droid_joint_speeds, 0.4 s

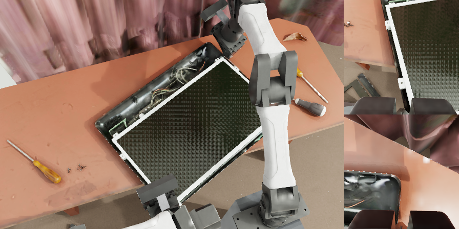R joints -12 148 137 -69 -14 -33, 496 -397 21, 22 20 -96, 39 -92 -10, 0. L joints -86 114 74 -53 -45 -92, 112 -32 20, 70 8 -71, 10 -100 -2, 0. Camera -71 4 973, 41 -15 -90, -35 -94 0

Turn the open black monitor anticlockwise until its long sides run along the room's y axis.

[-0.15, -0.30, -0.23, 0.10, 0.02, -0.03, 0.80, 0.01, -0.20, -0.01, -0.34, 0.02, 0.02, 0.80]
